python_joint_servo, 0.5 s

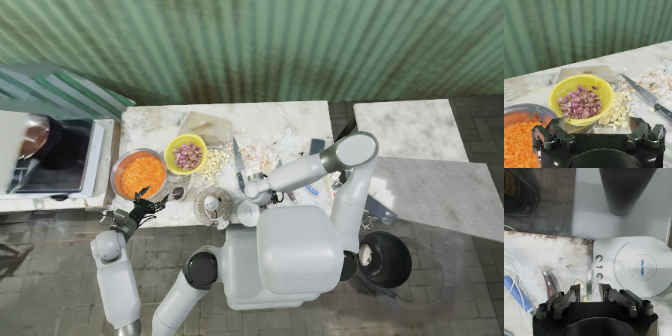R joints -121 -78 93 125 17 -4 -69, 236 -35 160, 2 -21 -98, -12 97 -21, 26. L joints 136 -51 -111 -124 -55 31 49, 297 439 274, 76 -32 -57, -39 -92 -1, 88. Camera 37 47 1308, 31 0 -95, -5 -100 -1
right.servo_j([-2.117, -1.368, 1.619, 2.181, 0.297, -0.072, -1.213])
right.gripper.move(0.026)
left.servo_j([2.372, -0.890, -1.929, -2.157, -0.962, 0.538, 0.852])
left.gripper.move(0.088)

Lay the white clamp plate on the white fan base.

right.servo_j([-2.081, -1.357, 1.663, 2.174, 0.346, -0.053, -1.249])
right.gripper.move(0.036)
